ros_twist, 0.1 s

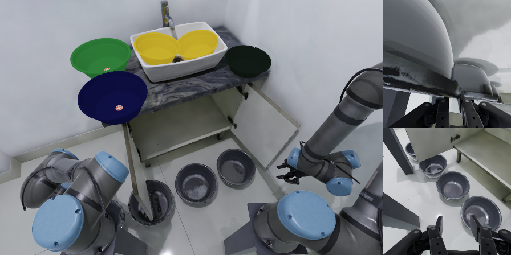R 271 -469 625, 19 57 -80, 96 -27 4, 49. L 301 510 140, -23 -82 -53, 97 -20 -13, 17. Camera -108 4 1555, 58 -4 -82, -4 -100 3

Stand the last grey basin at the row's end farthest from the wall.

right_twist: {linear: {x: 0.000, y: 0.000, z: 0.000}, angular: {x: 0.00, y: 0.00, z: 0.00}}
right_gripper: {position: 0.049}
left_twist: {linear: {x: -0.004, y: -0.003, z: -0.021}, angular: {x: 0.01, y: 0.11, z: -0.02}}
left_gripper: {position: 0.000}
